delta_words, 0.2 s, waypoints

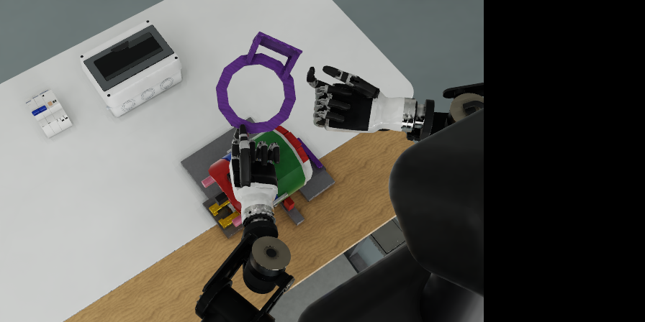R 120 743 502, -41 -70 58, -59 70 42, 22, tips -110 116 151, -124 163 166, -106 114 121, -122 112 104, -143 110 95. L -2 858 465, -34 -56 75, -13 82 55, 8, tips 48 120 186, 51 165 196, 52 125 145, 71 130 131, 93 133 126. Camera 1173, 0 91 42, 100 0 0

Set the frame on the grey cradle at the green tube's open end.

R left 26 up 15 away 6 tipnear 25 tipleft 17 open 6t500500500i500499500 L right 0 tipright 1 close 8t500500500i500500500
